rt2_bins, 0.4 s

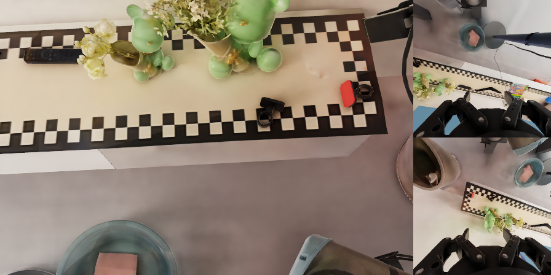R 375 -369 442, 50 0 -87, 0 100 0, 87. L 383 354 436, 47 0 -88, 3 100 1, 88. Camera 174 -36 890, 30 -11 -95, -38 -92 -2

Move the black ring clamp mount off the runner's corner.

0 128 128 128 128 128 128 0 181 44 104 128 147 103 0
